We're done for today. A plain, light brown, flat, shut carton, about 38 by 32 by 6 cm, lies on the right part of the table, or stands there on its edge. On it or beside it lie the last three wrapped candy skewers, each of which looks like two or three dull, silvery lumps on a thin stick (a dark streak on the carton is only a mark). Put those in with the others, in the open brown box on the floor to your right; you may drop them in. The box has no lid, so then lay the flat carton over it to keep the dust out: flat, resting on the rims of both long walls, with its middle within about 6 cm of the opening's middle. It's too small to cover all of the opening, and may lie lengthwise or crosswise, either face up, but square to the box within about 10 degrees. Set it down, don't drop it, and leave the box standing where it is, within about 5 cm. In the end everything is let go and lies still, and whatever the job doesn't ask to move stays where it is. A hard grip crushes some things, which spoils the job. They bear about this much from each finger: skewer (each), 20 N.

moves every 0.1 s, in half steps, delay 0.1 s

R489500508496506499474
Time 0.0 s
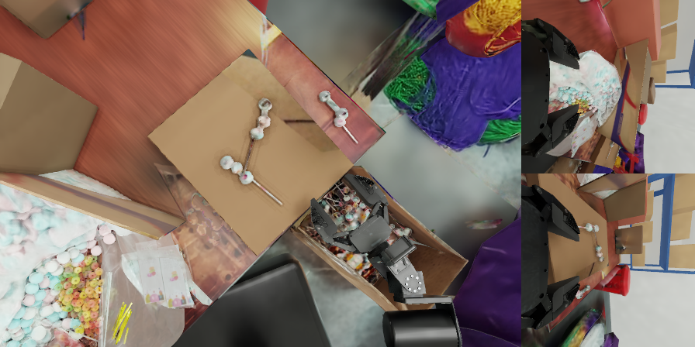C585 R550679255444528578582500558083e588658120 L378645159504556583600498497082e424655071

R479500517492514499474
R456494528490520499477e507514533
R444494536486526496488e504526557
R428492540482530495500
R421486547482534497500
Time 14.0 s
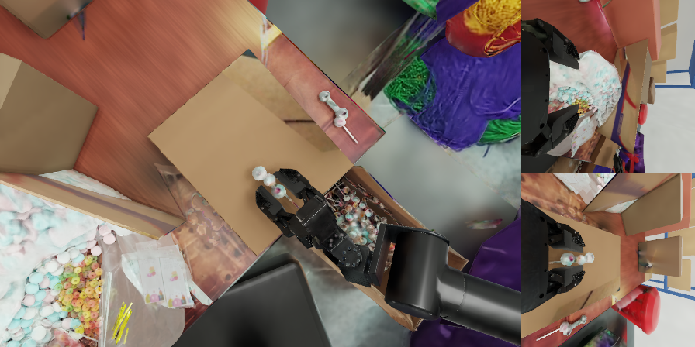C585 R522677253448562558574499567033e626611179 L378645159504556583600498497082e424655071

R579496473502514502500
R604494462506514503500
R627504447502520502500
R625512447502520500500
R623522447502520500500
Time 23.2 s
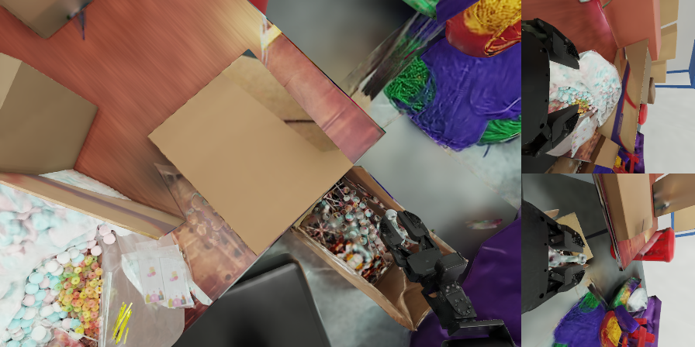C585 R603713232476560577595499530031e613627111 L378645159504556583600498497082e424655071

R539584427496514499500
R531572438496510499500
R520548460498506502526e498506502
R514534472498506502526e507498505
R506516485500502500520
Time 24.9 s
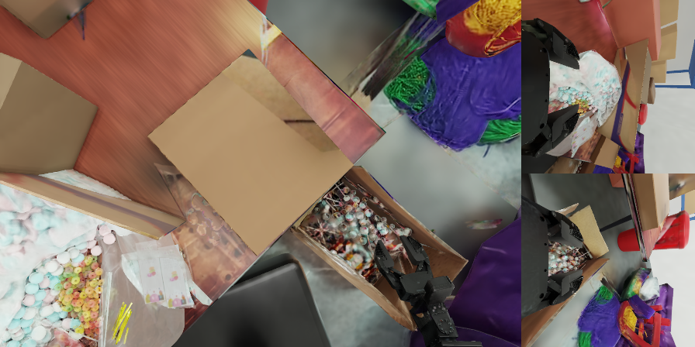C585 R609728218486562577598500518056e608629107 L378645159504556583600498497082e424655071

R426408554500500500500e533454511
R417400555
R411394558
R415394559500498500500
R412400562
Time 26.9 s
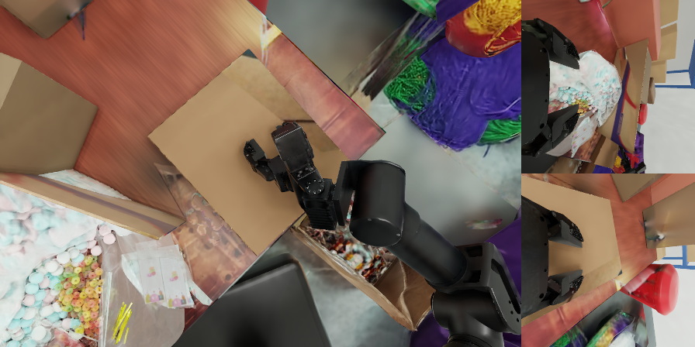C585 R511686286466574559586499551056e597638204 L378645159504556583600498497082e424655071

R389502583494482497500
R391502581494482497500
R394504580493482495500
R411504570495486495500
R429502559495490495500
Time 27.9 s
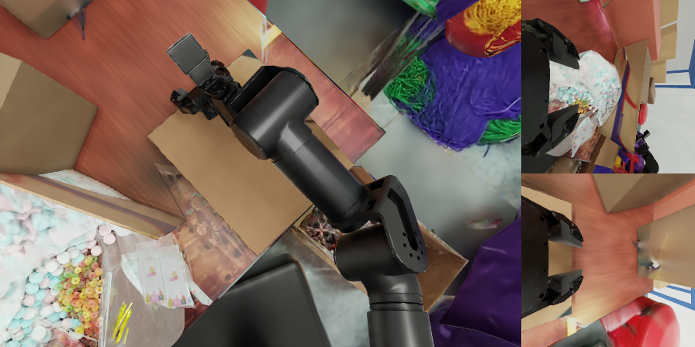C585 R475688311458579545573500568056e554625226 L378645159504556583600498497082e424655071

hold
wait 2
R495506507
R490514515
R477528519502500502500
R474538527
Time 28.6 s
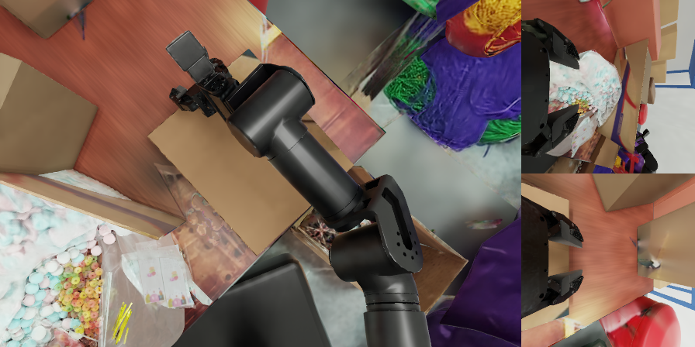C585 R474690314458578546573500568056e551624225 L378645159504556583600498497082e424655071

R484554516
R497560508
R513554492
R524544475495500495500
R529522468491500493500
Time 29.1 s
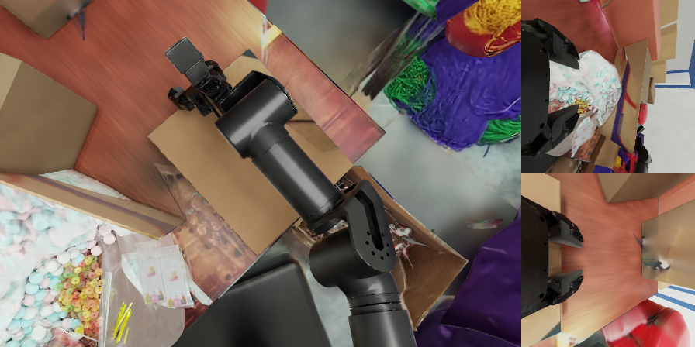C585 R472702316458578546573499568056e544626224 L378645159504556583600498497082e424655071

R527506464491500493500
R532504460491500493500
R536508457491500493500
R541510451493500495500
R546510446
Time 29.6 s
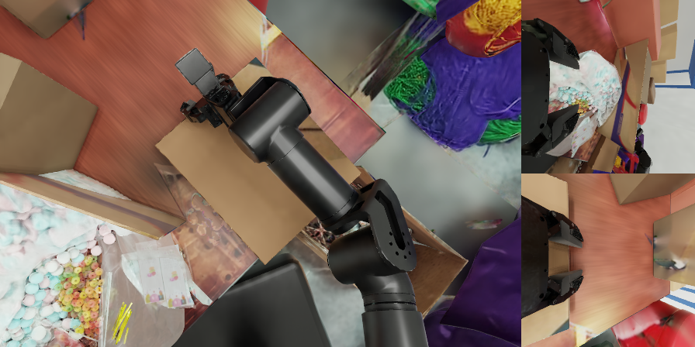C585 R480702307463583541574499568056e554629224 L378645159504556583600498497082e424655071

R548512444
R547512442
R540510449
R535510456
R525510467496498497500
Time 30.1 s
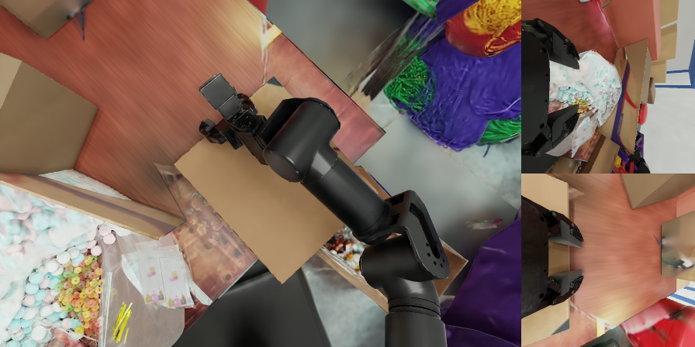C585 R490702296463584541574500568056e569636220 L378645159504556583600498497082e424655071

R518510476
R510508485
R508510489
R505510493
R505508493
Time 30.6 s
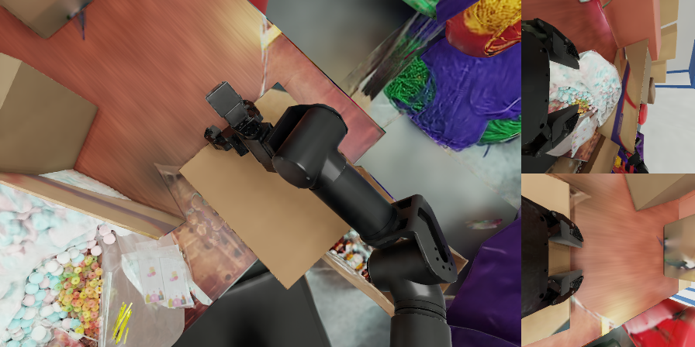C585 R493702293463584540573500568056e573637218 L378645159504556583600498497082e424655071

R505508493
R505508493
R505508495
R503506494
R503504496
R502504498
hold
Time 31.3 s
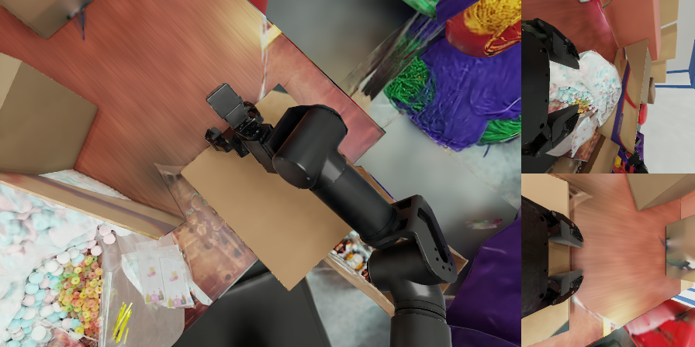C585 R493703292464585539573500568056e573638218 L378645159504556583600498497082e424655071

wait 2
R497478504504502503500
R493456507507504505500
R501420506512510518500
R512396504514516528500
R550410487510524540500
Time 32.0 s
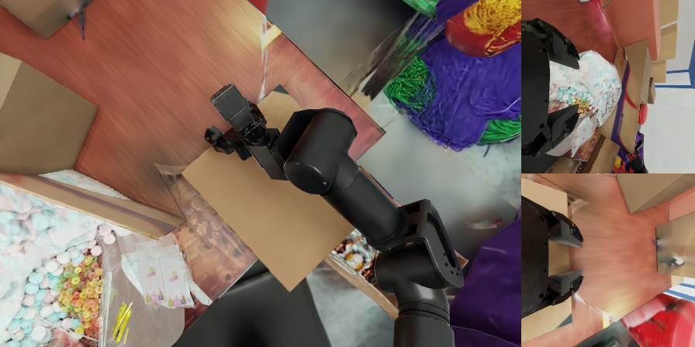C585 R494694292460580544577502564056e579639214 L378645159504556583600498497082e424655071

R574432464505526547500
R600454450501528547500
R599452441499526548500
R605460432495522546526
R609468427492520545526
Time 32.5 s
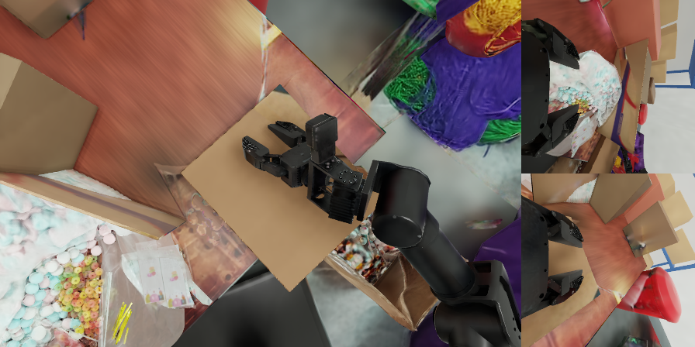C585 R518679278441558556580540544061e609643183 L378645159504556583600498497082e424655071

R612476421488516545521
R615480419486514542509
R617484420486512540500
R613488417484508540500
R613490419482508538500
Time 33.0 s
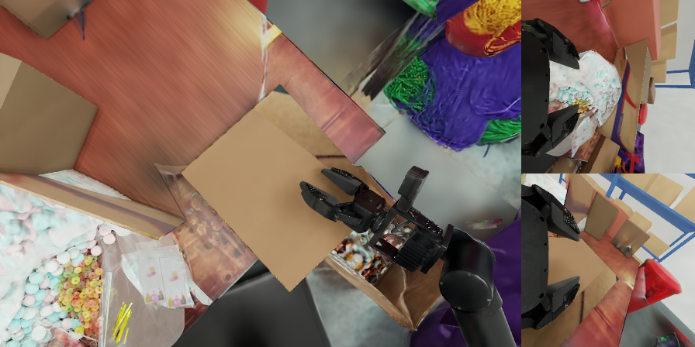C585 R541675257426540555562572531083e621640149 L378645159504556583600498497082e424655071

R615492419482508538500
R613494417482506538500
R613496417482506538500
R608514421482504540500
R606536424480504540500
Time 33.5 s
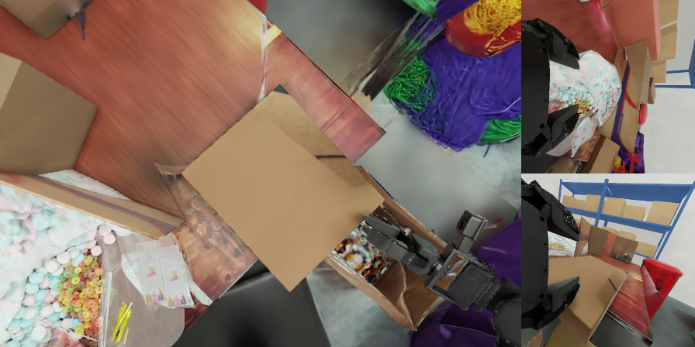C585 R570674231415516550527595515083e621633131 L378645159504556583600498497082e424655071

R581580445479502535500
R553612465481498532500
R522610487489496523500
R506598503492498513500
R499564508497498510500
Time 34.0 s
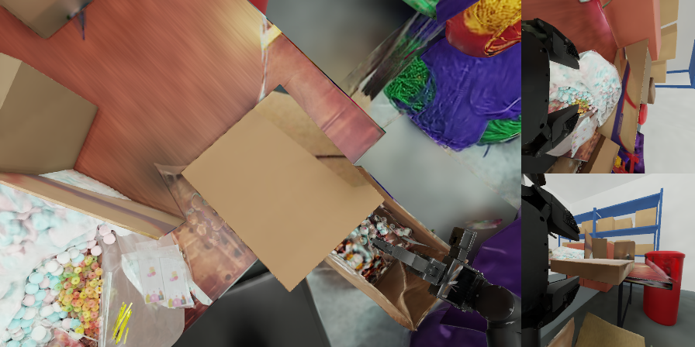C585 R582698221412502547502600501083e621637140 L378645159504556583600498497082e424655071

R499542510
R501518510
R499504508
R499496508
R499496508
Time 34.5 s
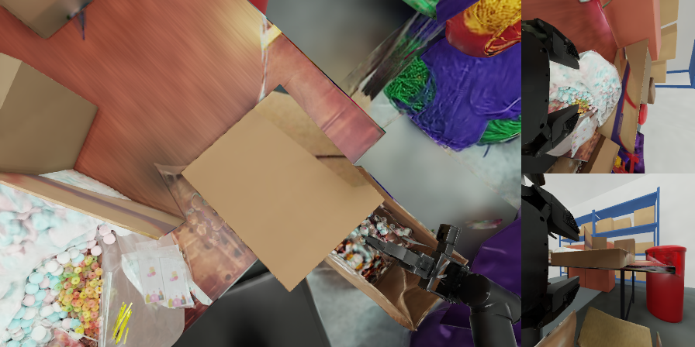C585 R582703221411501546500600499083e619641146 L378645159504556583600498497082e424655071

R499496508
R499496508
R499496504
hold
hold
hold
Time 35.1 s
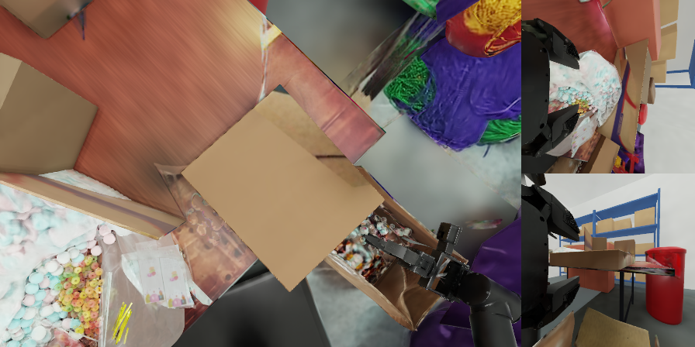C585 R581703222411500546500600501083e619642146 L378645159504556583600498497082e424655071

hold
R491500505
R480500511
R465498519
R454498524
R445496529
R439496530
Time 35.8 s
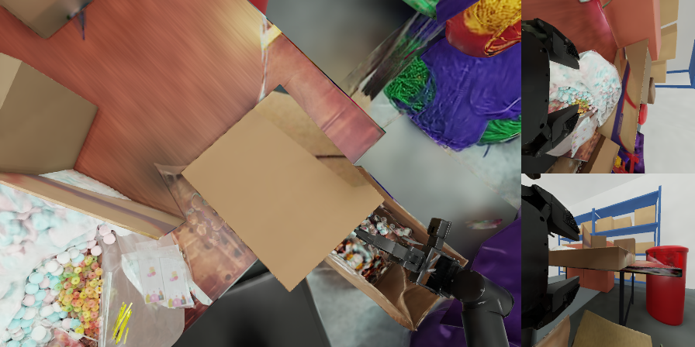C585 R574704226412501547501600500083e617644146 L378645159504556583600498497082e424655071

R444496526
R452496521
R467496516
R479496509
R489498505498498502460
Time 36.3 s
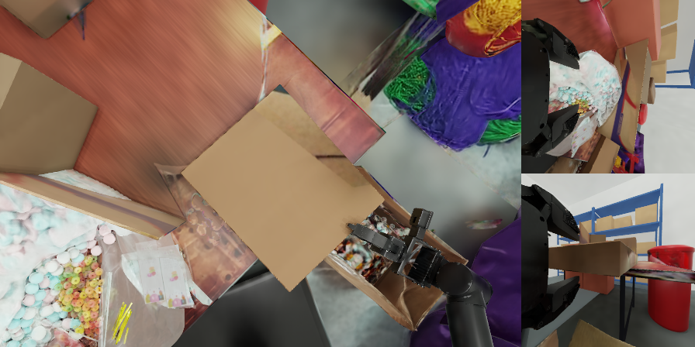C585 R563703232412501547501600501083e614648146 L378645159504556583600498497082e424655071

R494498501498498502460
R498500500500500502460
R500500500500500502466
R500498500500500500480
R500496502500500500480
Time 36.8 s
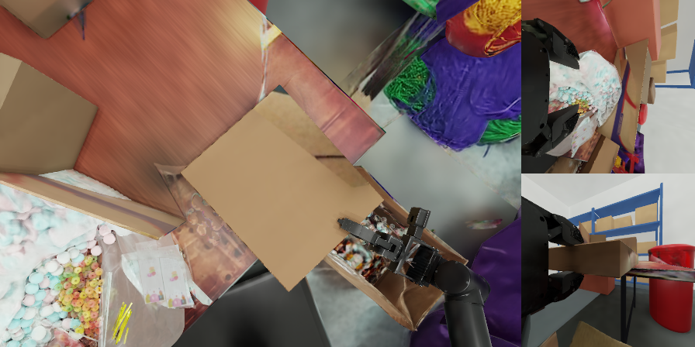C585 R562704232411500546500600500051e614649147 L378645159504556583600498497082e424655071

R500498500500500500481
hold
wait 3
R505484497
R509470491
R519452479502508502490
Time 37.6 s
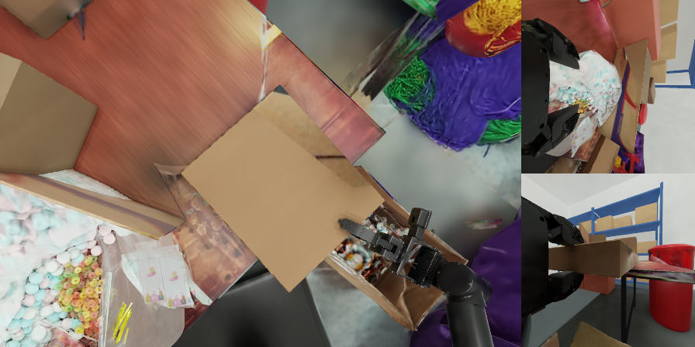C585 R563702231411501546501600499050e614648143 L378645159504556583600498497082e424655071

R527438467502514502490
R536452447502532502490
R542474433502548500490
R543488425502554502490
R540486429504554503490
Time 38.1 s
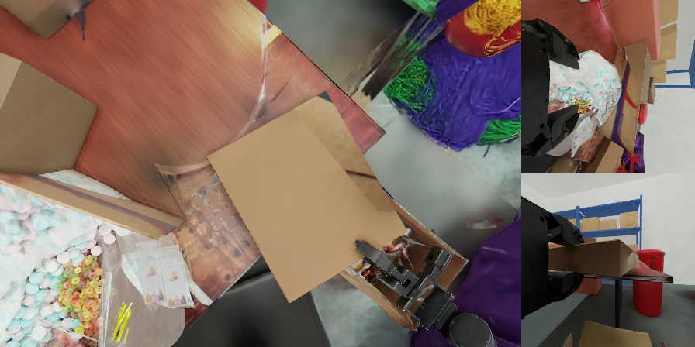C585 R572695217430502572501600499050e606639115 L378645159504556583600498497082e424655071

R540484433504554503490
R540488431502552502490e431430405
R542490429502552500490e479400432
R536494420500552502490
R531502413497552504490
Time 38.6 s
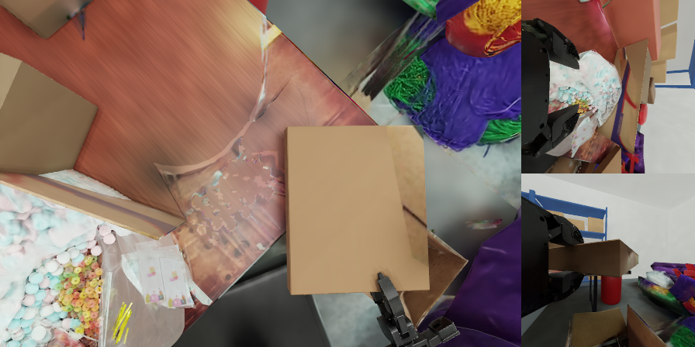C585 R584693201468500595501600500050e590626093 L378645159504556583600498497082e424655071

R534498418499552504490e495434477
R536502418500550502490e498454486
R532508418498548502490
R531540426498546502490
R530570432500544502490e490554511
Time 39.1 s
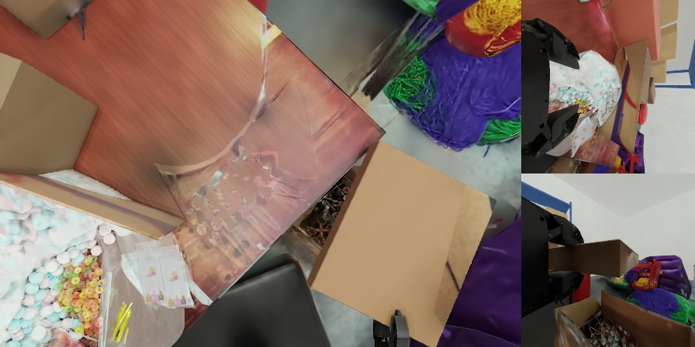C585 R596695180516502599500600498050e587615087 L378645159504556583600498497082e424655071

R516596456500528502490e497584524
R501606476500514502490
R499608494502508500490
R498612498
R495596503e508586560
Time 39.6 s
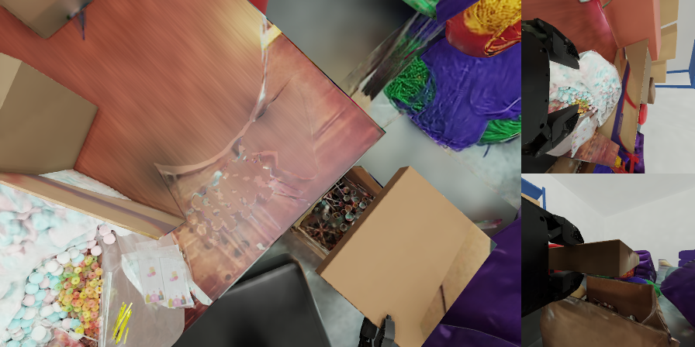C585 R600721170536503593498600497049e584634093 L378645159504556583600498497082e424655071

R495580503500498500490e514570561
R491552507
R491534505
R497514504
R497502504e509506509
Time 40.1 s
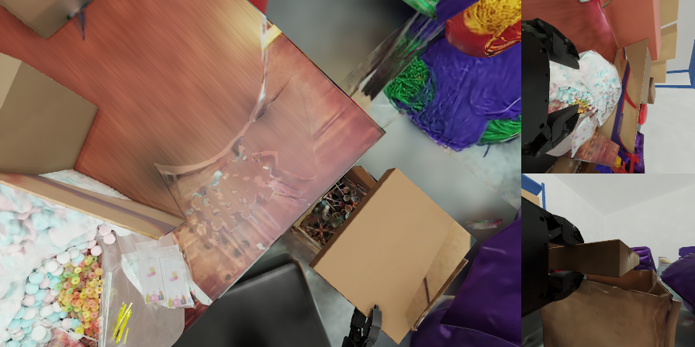C585 R600737171536504593498600497049e584648104 L378645159504556583600498497082e424655071

R496496501e511500506
R493496505
R495496505
R497494504
R498496502
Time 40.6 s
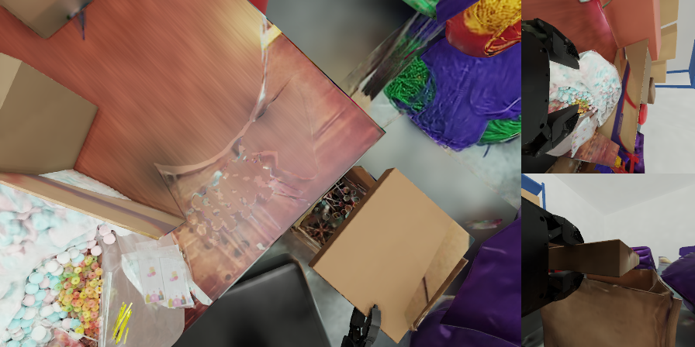C585 R600737171536504593498600497049e585649105 L378645159504556583600498497082e424655071

hold
hold
hold
R498506498
R498514498
R496526497
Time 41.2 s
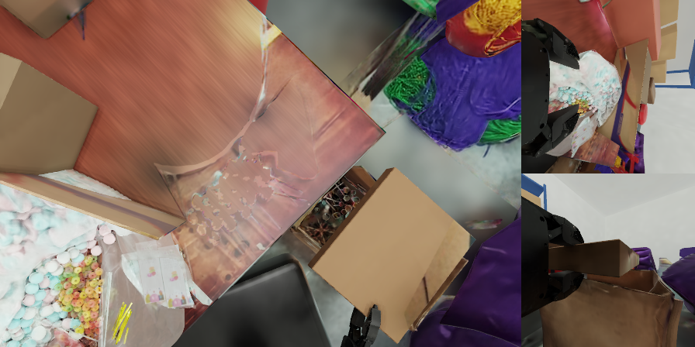C585 R600737171535503593498600498049e584650106 L378645159504556583600498497082e424655071

R495532495e501528533
R497526495e508522531
R494520501
R496512499
R500508500
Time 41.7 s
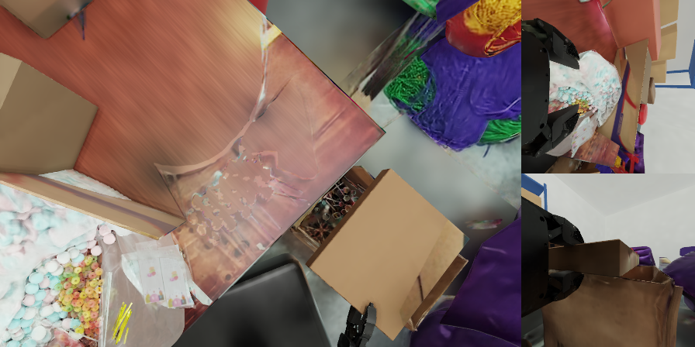C585 R599743170535503594498600498049e584655112 L378645159504556583600498497082e424655071

R500504498
hold
hold
hold
R498506500500502502534
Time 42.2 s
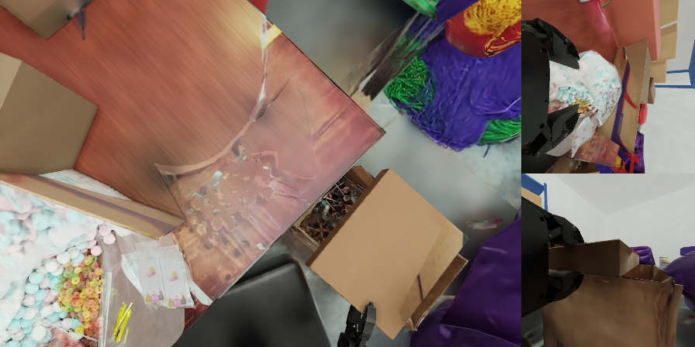C585 R599743170535503594498600498049e584656112 L378645159504556583600498497082e424655071

R500510502500502502534
R500512502498500502528
R502514500496500499513
R502516500
R500518500e503512521
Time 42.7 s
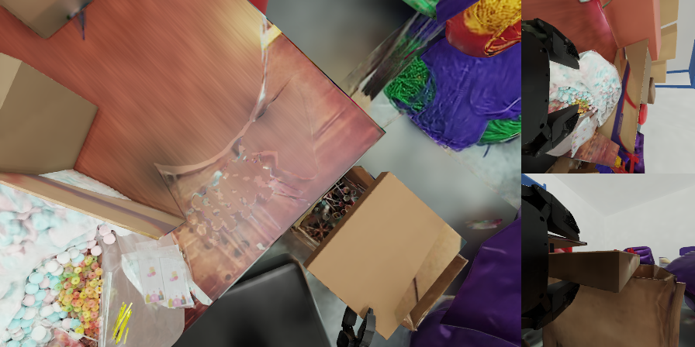C585 R599745171536502593499600498083e583657114 L378645159504556583600498497082e424655071

R493514489e505506511
R480510485493498503500
R474508468489500505500
R468506457489500505500
R461506450487500504500
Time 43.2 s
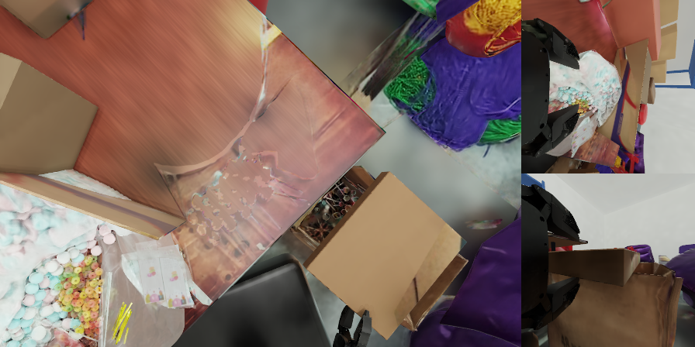C585 R596746168536505593497600496083e583656113 L378645159504556583600498497082e424655071

R459504448485500506500
R462470452487500506500
R469436459489500505500e544428450
R480426469492500503500e550428459
R483432477493500503500
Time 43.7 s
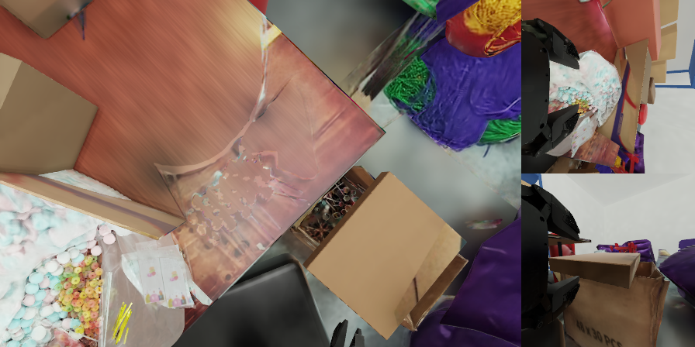C585 R588737158536514592494599487083e586647104 L378645159504556583600498497082e424655071

R488454484493500503500
R493472489
R497490493
R499502494
R499506494
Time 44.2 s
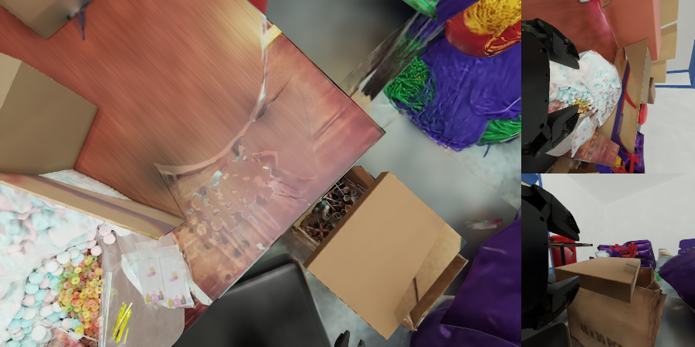C585 R586727156535516592493599486083e592637099 L378645159504556583600498497082e424655071

R501506494
R501506494
R501506494
R501504496
hold
hold
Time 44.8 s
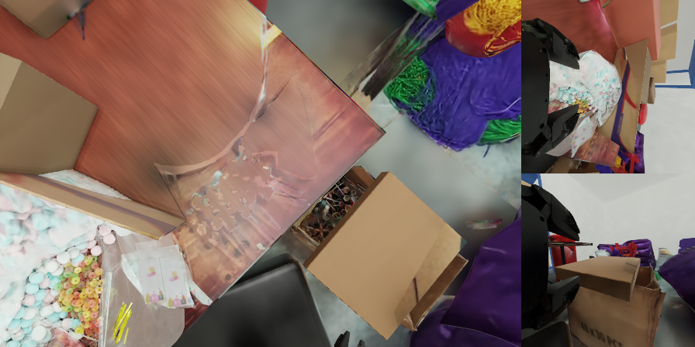C585 R586728155535517592493599485083e592637099 L378645159504556583600498497082e424655071

hold
hold
hold
hold
hold
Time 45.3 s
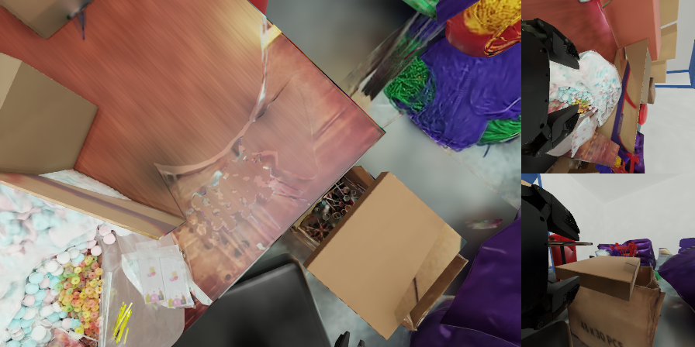C585 R586728155535517592493599484083e592637099 L378645159504556583600498497082e424655071

hold
hold
hold
hold
hold
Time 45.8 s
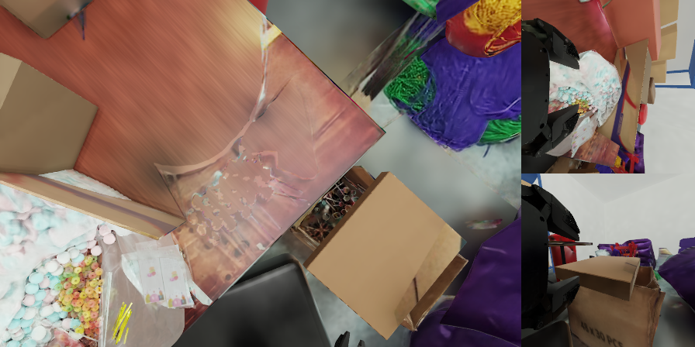C585 R586728155535517592493599484083e592637099 L378645159504556583600498497082e424655071

done
